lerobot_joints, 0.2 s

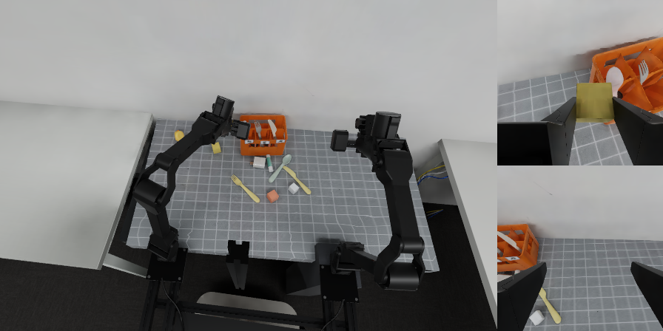R joints 1 70 75 -45 0 0, 351 -296 332, 76 0 -65, 2 -100 1, 86. L joints -23 103 82 -25 -7 -8, 463 129 200, 67 -14 -73, -21 -98 0, 31. Camera -154 29 1009, 48 1 -88, 7 -100 2
{"right_j1.pos": 0.9, "right_j2.pos": 69.9, "right_j3.pos": 74.8, "right_j4.pos": -45.3, "right_j5.pos": 0.3, "right_j6.pos": -0.3, "right_grip.pos": 100, "left_j1.pos": -23.0, "left_j2.pos": 103.2, "left_j3.pos": 81.7, "left_j4.pos": -25.5, "left_j5.pos": -7.5, "left_j6.pos": -8.3, "left_grip.pos": 36}

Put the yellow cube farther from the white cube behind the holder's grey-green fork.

{"right_j1.pos": 0.9, "right_j2.pos": 69.9, "right_j3.pos": 74.8, "right_j4.pos": -45.3, "right_j5.pos": 0.3, "right_j6.pos": -0.3, "right_grip.pos": 100, "left_j1.pos": -23.1, "left_j2.pos": 103.8, "left_j3.pos": 82.7, "left_j4.pos": -25.9, "left_j5.pos": -7.1, "left_j6.pos": -7.9, "left_grip.pos": 30}
